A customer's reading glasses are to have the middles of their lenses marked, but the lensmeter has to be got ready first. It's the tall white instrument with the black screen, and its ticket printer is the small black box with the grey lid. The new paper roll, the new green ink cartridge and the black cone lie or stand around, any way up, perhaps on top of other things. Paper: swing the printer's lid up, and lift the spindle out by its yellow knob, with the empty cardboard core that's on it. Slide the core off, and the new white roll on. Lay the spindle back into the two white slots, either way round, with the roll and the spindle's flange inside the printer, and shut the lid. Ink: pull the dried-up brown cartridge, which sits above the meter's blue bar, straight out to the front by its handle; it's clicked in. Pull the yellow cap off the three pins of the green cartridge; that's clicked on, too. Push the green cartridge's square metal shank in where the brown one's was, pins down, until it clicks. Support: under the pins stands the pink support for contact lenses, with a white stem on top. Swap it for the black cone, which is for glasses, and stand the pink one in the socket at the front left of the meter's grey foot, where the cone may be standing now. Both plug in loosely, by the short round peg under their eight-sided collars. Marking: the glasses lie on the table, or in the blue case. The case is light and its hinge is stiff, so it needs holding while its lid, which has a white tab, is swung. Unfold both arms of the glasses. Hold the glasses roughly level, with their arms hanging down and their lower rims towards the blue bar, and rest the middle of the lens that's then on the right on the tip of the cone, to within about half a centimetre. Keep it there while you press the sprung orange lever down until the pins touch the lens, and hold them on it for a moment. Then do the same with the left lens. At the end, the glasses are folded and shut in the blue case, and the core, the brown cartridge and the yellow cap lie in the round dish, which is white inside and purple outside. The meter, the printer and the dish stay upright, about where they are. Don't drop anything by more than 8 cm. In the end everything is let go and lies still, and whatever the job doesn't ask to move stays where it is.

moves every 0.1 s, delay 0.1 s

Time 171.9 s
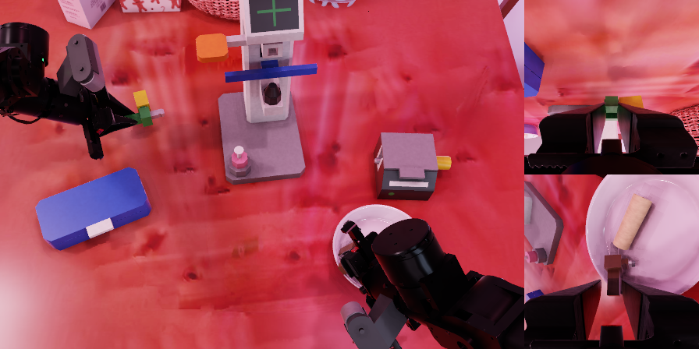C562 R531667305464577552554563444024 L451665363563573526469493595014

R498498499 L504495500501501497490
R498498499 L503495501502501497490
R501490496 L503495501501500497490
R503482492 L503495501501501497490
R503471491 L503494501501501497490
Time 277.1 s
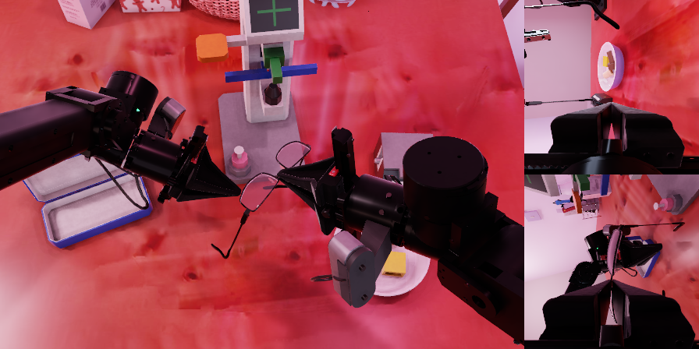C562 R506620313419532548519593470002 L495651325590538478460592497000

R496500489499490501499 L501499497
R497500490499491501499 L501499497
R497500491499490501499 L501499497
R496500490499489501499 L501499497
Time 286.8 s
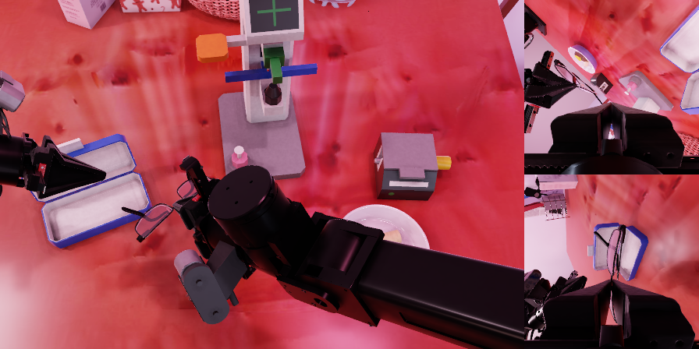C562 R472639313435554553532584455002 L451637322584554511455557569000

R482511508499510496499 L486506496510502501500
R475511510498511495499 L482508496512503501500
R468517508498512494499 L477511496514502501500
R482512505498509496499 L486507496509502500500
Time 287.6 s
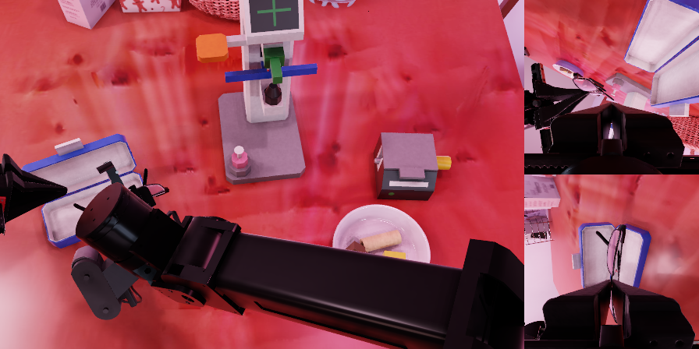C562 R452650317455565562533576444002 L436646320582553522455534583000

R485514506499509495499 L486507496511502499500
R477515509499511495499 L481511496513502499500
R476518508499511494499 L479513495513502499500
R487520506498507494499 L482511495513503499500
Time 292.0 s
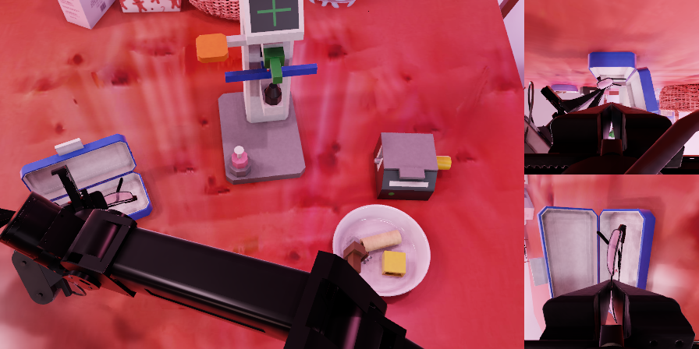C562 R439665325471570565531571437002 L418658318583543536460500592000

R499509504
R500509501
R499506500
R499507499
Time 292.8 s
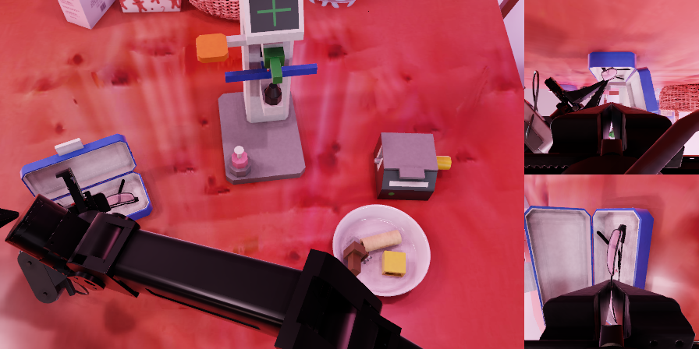C562 R438670326471569566531572438002 L418658318583543536460500592000

R501506498
R501504499
R501503499
R501503498
R501504498
R501503498
R501503499
R501503499
R501503498
R501503498
R501503498
R501503499
R501503499500500499514 L502505489
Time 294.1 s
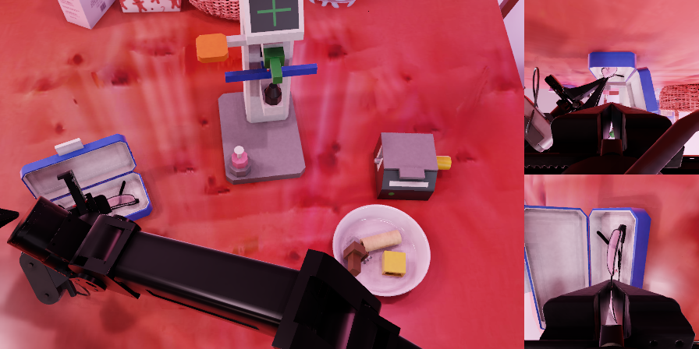C562 R438671326471570566531572438002 L418658318583543536460500592000

R501502499500500499508 L504511479
R501502499 L501524486500500501540
R501502498 L499535498501501502540
R501502498 L498529503501501502540
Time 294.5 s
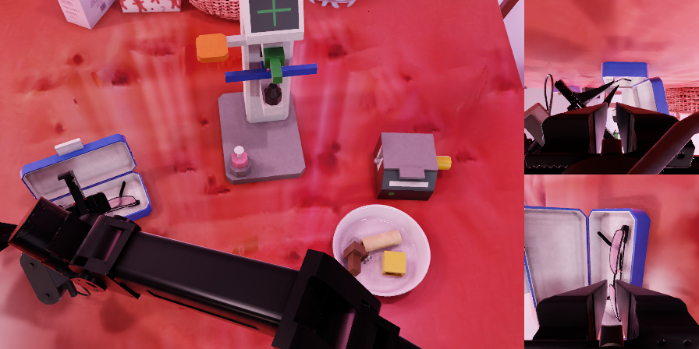C562 R438671326471569566531572438009 L418665313583542537459501591031

R503497494 L498518510500501502540
R505492490 L497512517500501502540
R506479486 L497508514500500501528
R505469484499500502500 L498504507500500500512
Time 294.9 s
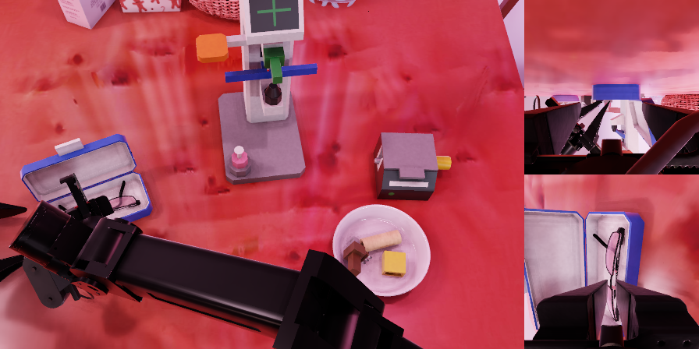C562 R440669324472570566532571438009 L418670318583543536460499592085

R503471495496498507500 L499501502
R501477506492496511500
R498483515489494515500
R497484518488494516500
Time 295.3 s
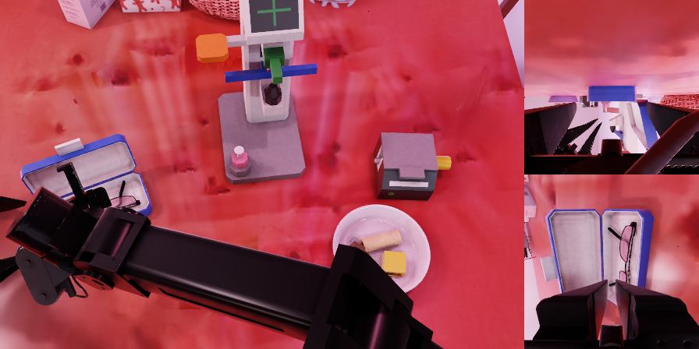C562 R441660325462570560526570434009 L418670318583543536460499592088

R494484515488492517500
R493484512489492516500
R494489506492494511500
R495489505493495510540
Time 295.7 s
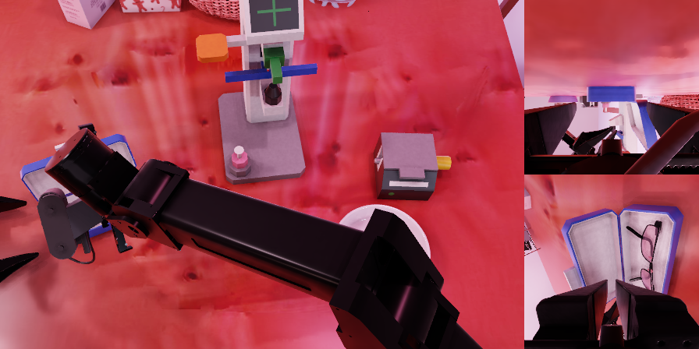C562 R440655332446569549518566427009 L417670318583543536460500592088

R495490503493495510540
R495489505493495510537
R498490506494497508518
R497491503495497507507
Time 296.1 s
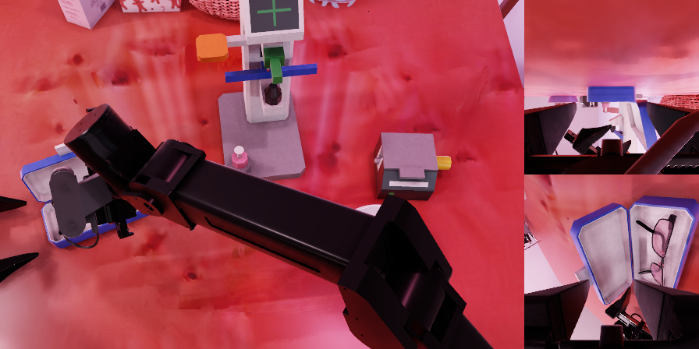C562 R439654335438566541515562423058 L417670318583543536460500592088

R496490502495497507500
R495489502495497507500
R496491504495497507500
R497494503496497506500
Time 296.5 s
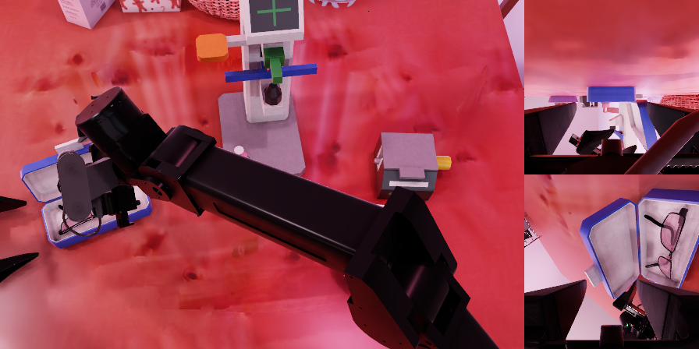C562 R439650337432563537512560421059 L417670318583543536460500592088

R498498500497498503500
R498499498498498502500
R498499497
R498499496
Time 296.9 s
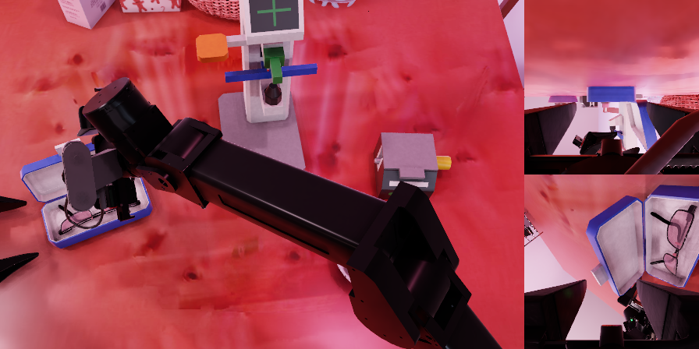C562 R438649337430562535512559420059 L417670318583543536460500592088

R499500497
R499500497
R499500497
R499501497
R499500498
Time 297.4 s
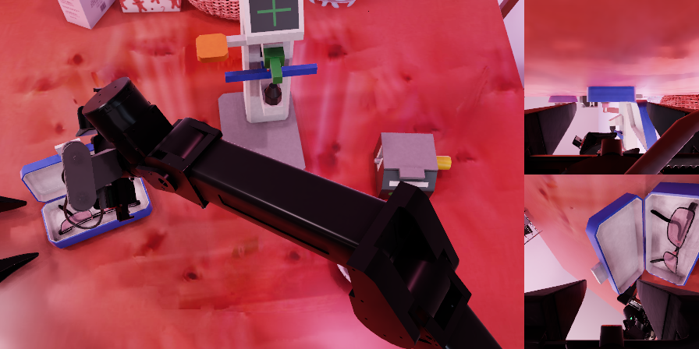C562 R438649337429561535512559420059 L417670318583543536460500592088

R499500498
R499501498
R499501498
R499500498
R499501498
R500501498
R500501498
L506504503
R499501498 L513507505
R499501498 L517509508
L516507511
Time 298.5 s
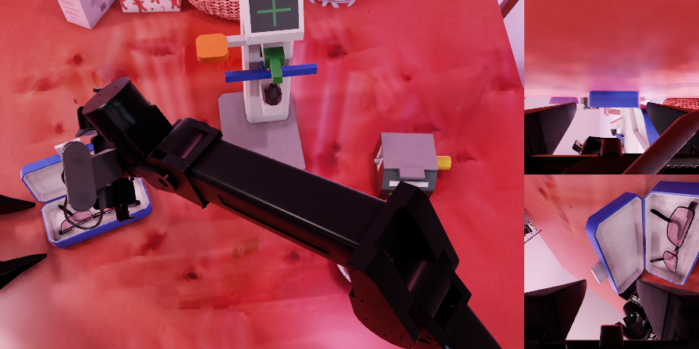C562 R438649337429561534512559420059 L422673319583544534461501592088

L513505510
L510503508
L505501506501499500473
L502499504502499500473
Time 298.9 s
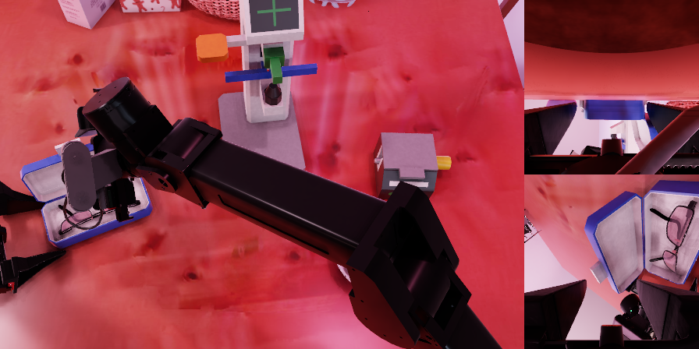C562 R438649337429561534512558420059 L426675321583544535461501592076

L500497503502499499484
L500497502502499499489
L500497502502499499489
L500497502502499499489
R495504502 L501497502
R490508505 L501497502
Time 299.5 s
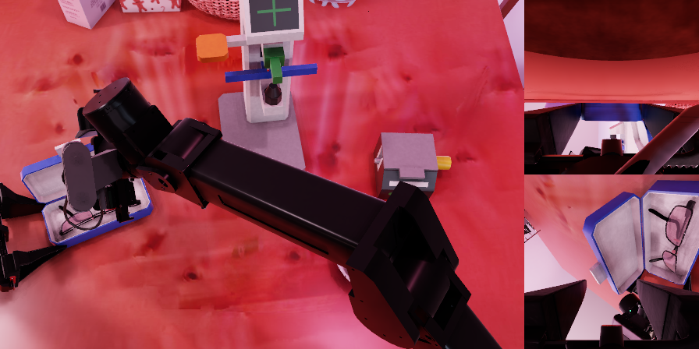C562 R437650337429561534512558420059 L426675321583544535460501592072

R488512506 L500497502
R487513505 L500497502
R492509500500500498500 L501497502
R497507494500500497500 L501497502
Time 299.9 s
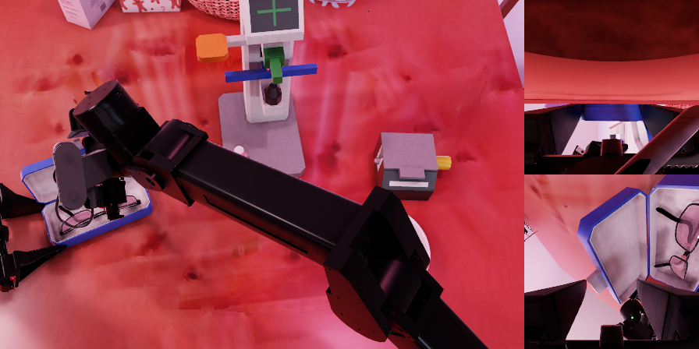C562 R433654339429562534512558419059 L426675321583544535460501592072

R506502484501498493500 L500497502
R512500474502495489500 L500497502
R517503467501493486488 L500497502
R518506465500492485487 L500497502
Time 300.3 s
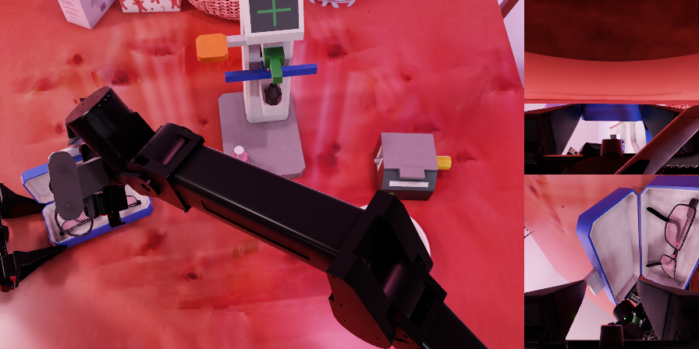C562 R436653334434567534519559422055 L426675321583544535460501592072

R517515465499492483479 L500497502
R518522465498492481485 L500497502
R516528470497493482484 L501497502
R515527478497494484490 L500497502
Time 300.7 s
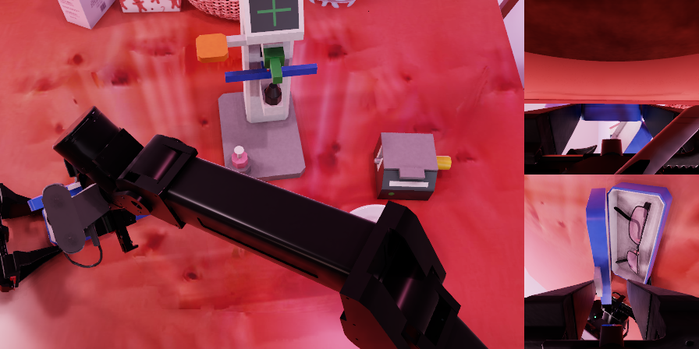C562 R440657322444578527536553423032 L426675321583544535460501592072

R511522486498496488495 L500497502
R509520490498497490500 L501497502
R508518493498498492500 L500497502
R507516495499499493500 L500497502
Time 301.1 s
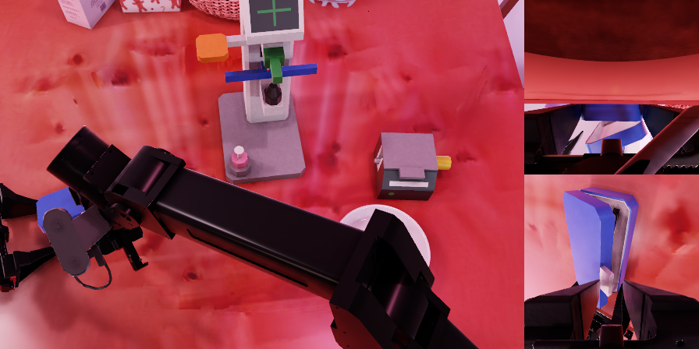C562 R442663318451584523544547423027 L426675321583544535460501592072

R506513497499499495500 L501497502
R505511498500499495500 L501497502
R504511498500499495500 L500497502
R505512498500499495500 L500497502
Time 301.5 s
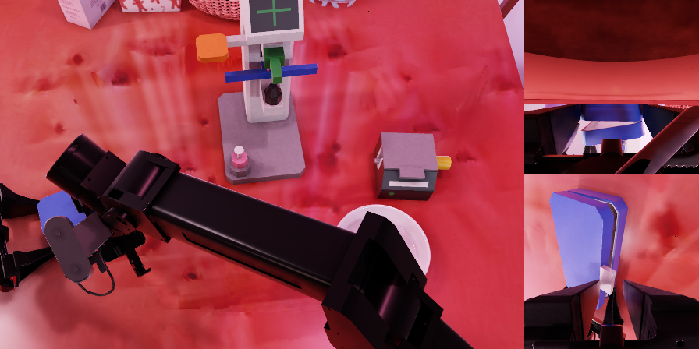C562 R443665317454586521547544423027 L426675321583544535460501592072

R505513498500499495500 L500497502
R505509499500499496500 L500497502
R505507500500500497500 L500497502
R504504500 L501497502
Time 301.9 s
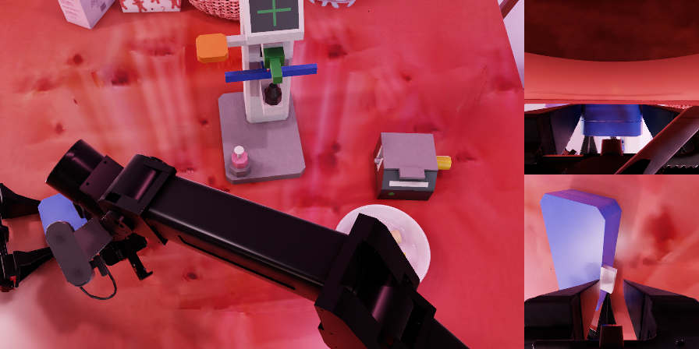C562 R443668316456587521548542423027 L426675321583544535460501592072

R504504500 L500497502
R504504500 L500497502
R504504500 L501497502
R504504500 L500497502
R504504500 L500497502
R504504500 L501497502
R503504500 L501497502
R503503500 L500497502
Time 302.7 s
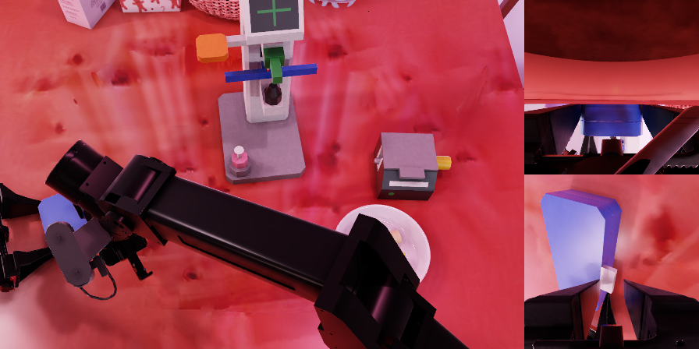C562 R443668316456587521549543424027 L426675321583544535460501592072

R503503500 L500497502
R503503500 L500497502
R503503500 L500497502
R503503500 L500497502
R503503500 L501497502
R503503500 L501497502
R502503500 L500497502
R502503500 L500497502
R502503500 L500497502
R502503500 L500497502501500499516
R502503500 L501497502501500499516
R502502500 L501498502501500500512
R502503500
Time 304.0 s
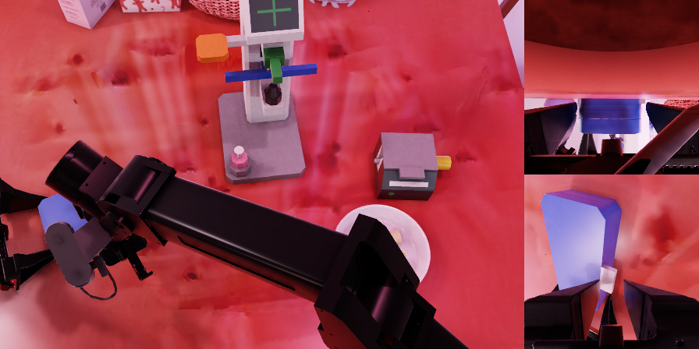C562 R443668316456587521549543424027 L426675322583543536460501592087

R502503500
R502503500
R502503500
R502503500
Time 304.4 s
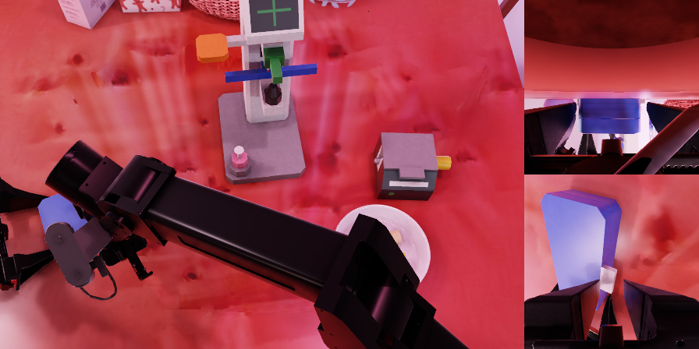C562 R443668316456587521549543424027 L426675322583543536460500592088

R502503500
R502503500 L494498497
R502502500 L489495494
R506495496 L484490492
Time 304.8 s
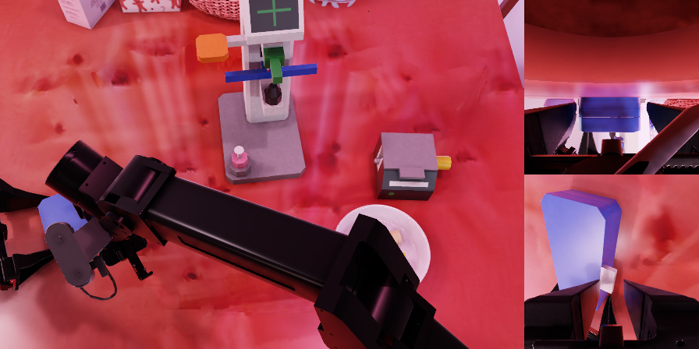C562 R443668316456587521549543424027 L424673321583543537459500591088

R510487492 L483488489
R516479488 L485479483
R515471487 L488472477
R515460487501500504500 L496469472
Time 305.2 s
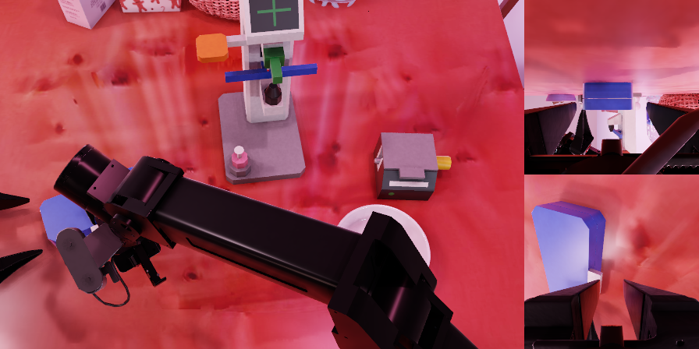C562 R451666313462591519551538423027 L418666317582543537459500591088

R517455487502500505500 L503470469
R514462490501500505500 L506477474
R508470493501500505500 L505484480
R501481496501500505500 L503492488
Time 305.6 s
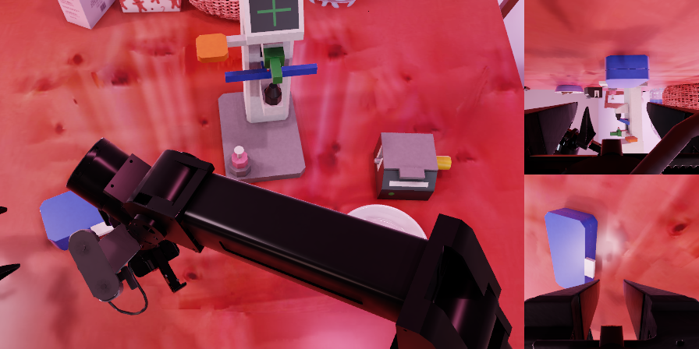C562 R458655308462590520551538423027 L418657308582543537459499591088

R496485498501500505500 L502497493
R493487500501500505500 L501500496
R493487501501500505500 L500500497
R493487501501500505500 L500500497
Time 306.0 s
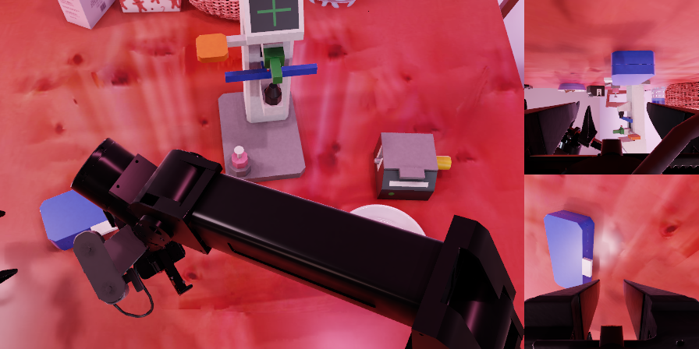C562 R460655308463591520551538423027 L419656307582543537459499591088

R492486501501500505500 L500500497
R492486501502499506500 L500500498
R491487501502499506500 L501500498
R491487501502499506500 L501500498
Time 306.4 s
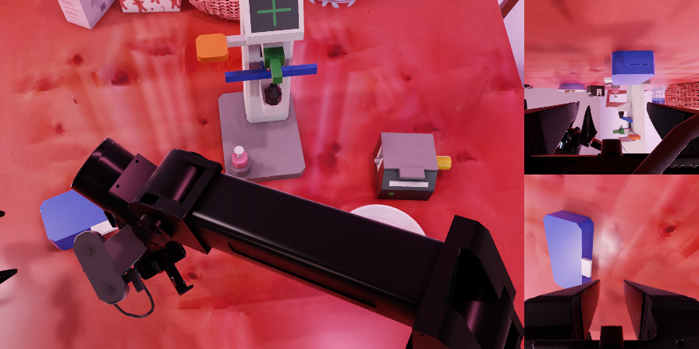C562 R460655308463591520551538423027 L419656307582543537459499591088

R491486501501500506500 L500500498
R492486501501500505500 L500500498
R492487500501499505500 L500500498
R491487501502499506500 L500500498
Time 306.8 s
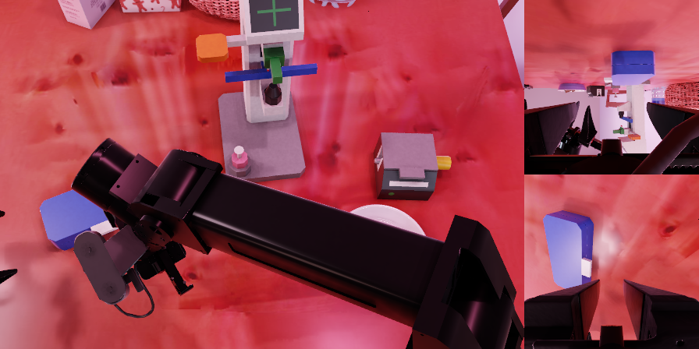C562 R460655308463591520551538423027 L419656307582543537459499591088

R491487501502499506500 L500500498
R491487501501499506500 L500500498
R492487500501499505500 L500500498
R492487500501499505500 L500500498
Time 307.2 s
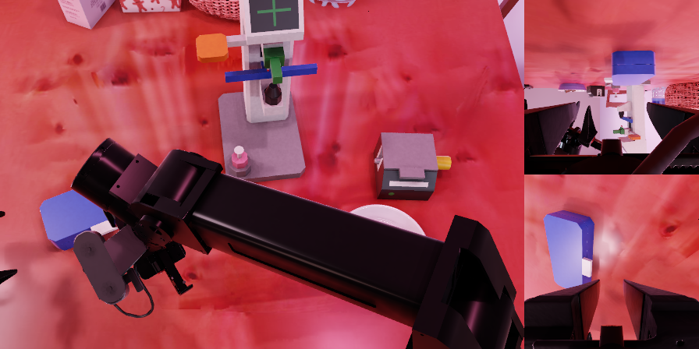C562 R460655308463591520551538423027 L419656307583543536460500592088

R492487500501499505500
R491486501502499506500
R491486501502499506500
R491487501502500506500
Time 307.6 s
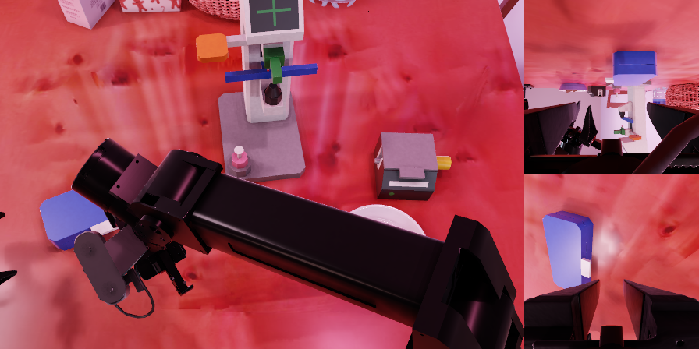C562 R460655308463591520551538423027 L419656307583543536460500592088

R491487501501500506500
R492487501501499505500
R492486501501499505500
R491486500502499506500
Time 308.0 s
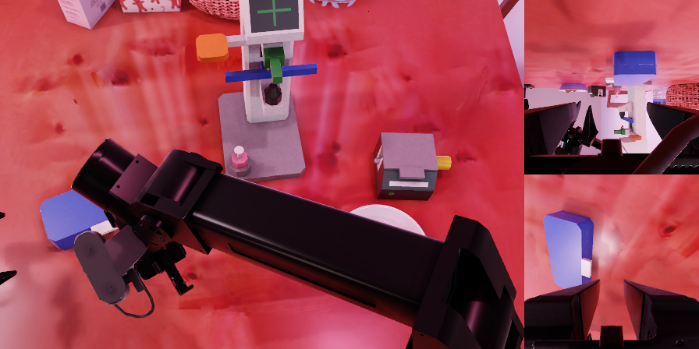C562 R460655308463591520551538423027 L419656307583543536460500592088

R491487501502499506500
R491487501502499506500
R492487501501500505500
R492487501501500505500
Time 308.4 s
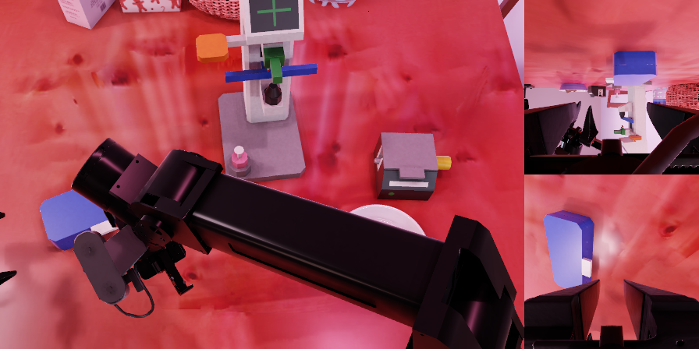C562 R460655308463591520551538423027 L419656307583543536460500592088

R492487501501499505500
R491487501502499506500
R491487501502499506500
R491487501502499506500
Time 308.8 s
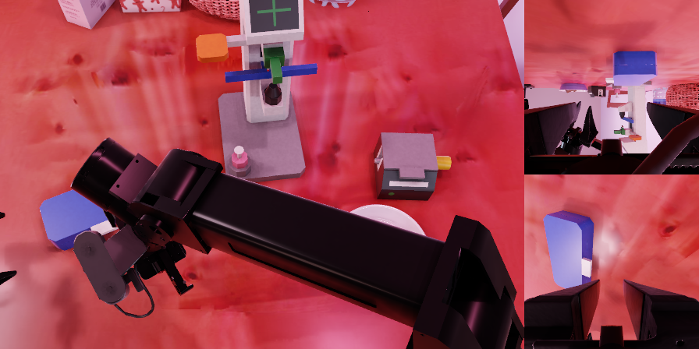C562 R460655308463591520551538423027 L419656307583543536460500592088

R491487501501499505500
R492487501501500505500
R492487500501499505500
R492488500501499505500
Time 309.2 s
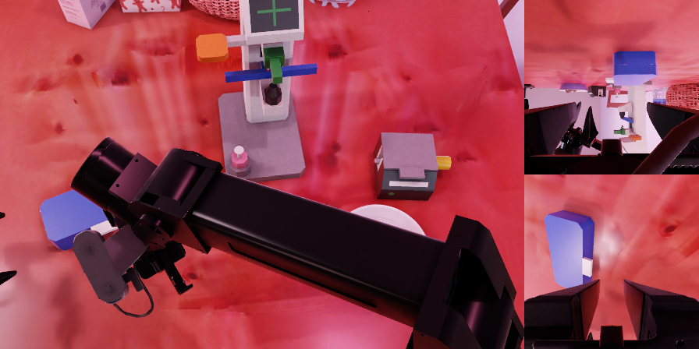C562 R460654308463591520551538423027 L419656307583543536460500592088

R492488500501499506500
R491488500501499506500
R491488501502499506500
R491487501502499506500
R491487500501499505500
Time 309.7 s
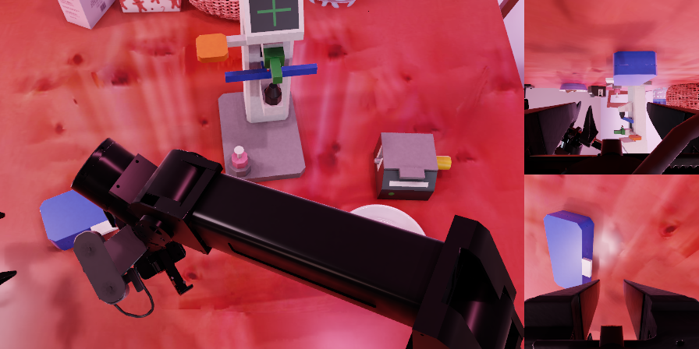C562 R460655308462591520551538423027 L419656307583543536460500592088

R492486500501499505500
R492487500501499505500
R491488500501499506500
R491487501502499506500
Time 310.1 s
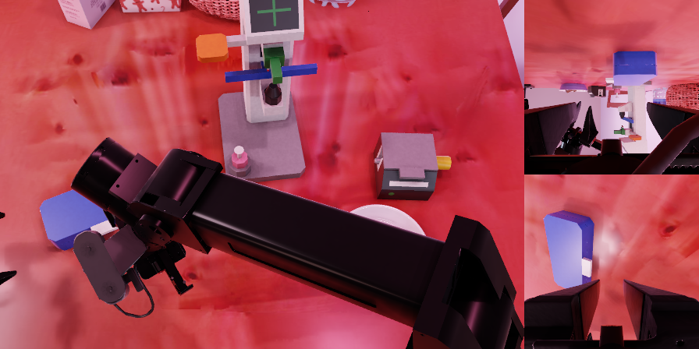C562 R460654308463591520551538423027 L419656307583543536460500592088

R491488501502499506500
R492488500501499505500
R492487500501499505500
R492487500501499505500
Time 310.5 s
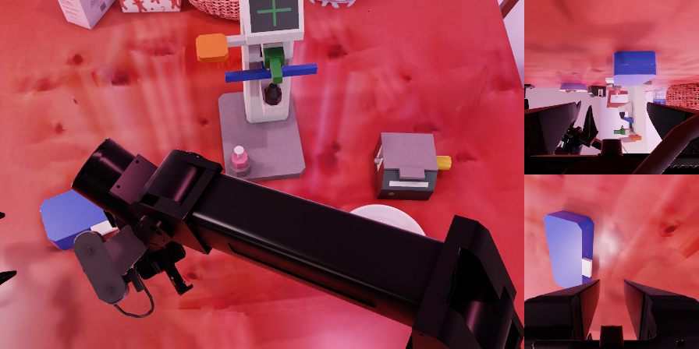C562 R460655308463591520551538423027 L419656307583543536460500592088

R491486501502499506500
R491486501502499506500
R492488500501500505500
R494490500501500504500
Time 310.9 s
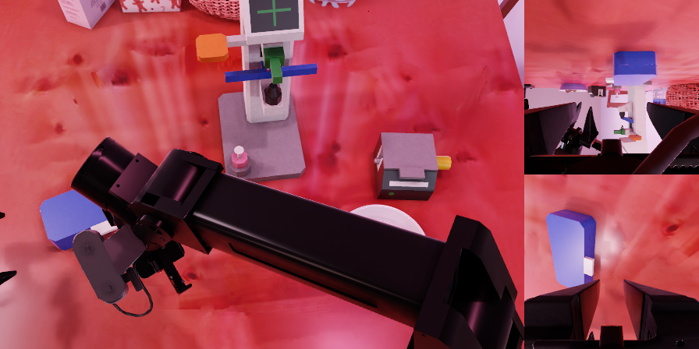C562 R459654308462590520551539423027 L419656307583543536460500592088

R494490500501500504500
R494490500501500504500
R494490500501500504500
R494490501501500504500
R494490501501500504500
R495491501500500504500
R496492500500500503500
R495492500500500503500
R496492500500500503500
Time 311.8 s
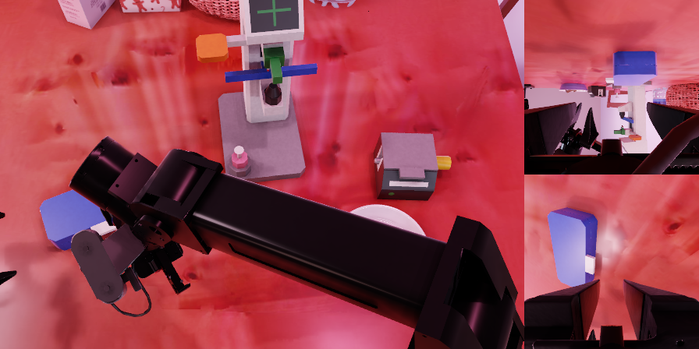C562 R458653308461590520550540423027 L419656307583543536460500592088

R496493499
R497494499
R497494499
R497494499
R497494499
R497494499
R497495500
R497497500
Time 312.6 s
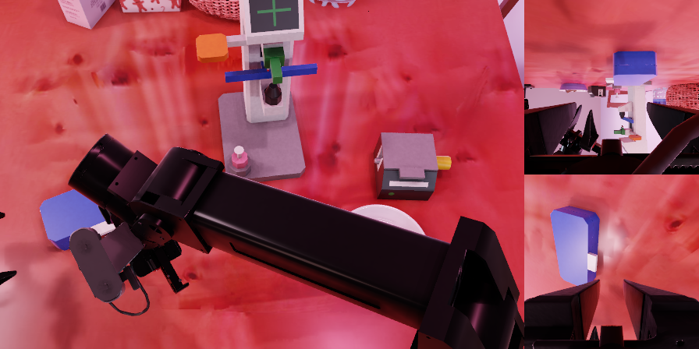C562 R458652308459589520550540423027 L419656307583543536460500592088

R498498500
R498498501
R499498501
R499498500
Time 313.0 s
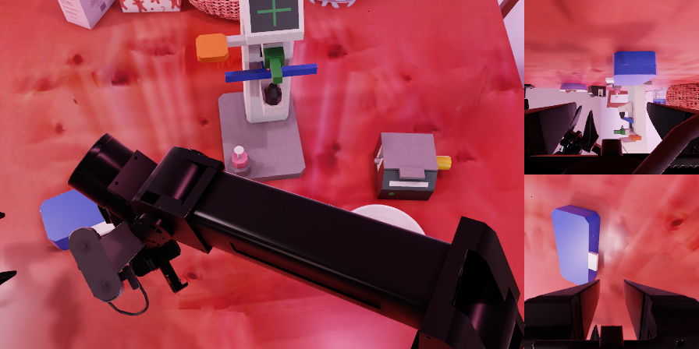C562 R458652308459589520549540423027 L419656307583543536460500592088

hold
hold
hold
hold
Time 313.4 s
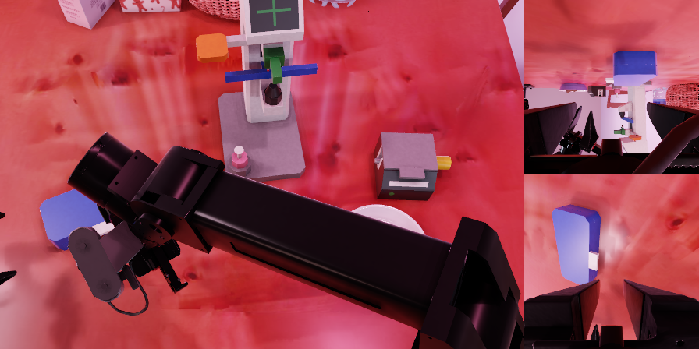C562 R458652308459589520549541423027 L419656307583543536460500592088

hold
hold
hold
hold
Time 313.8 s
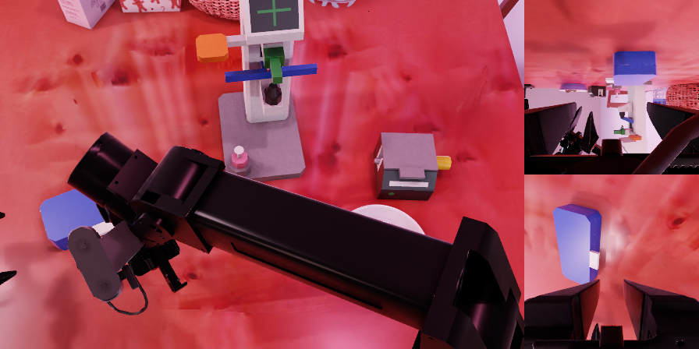C562 R458651308458589520549541423027 L419656307583543536460500592088

done
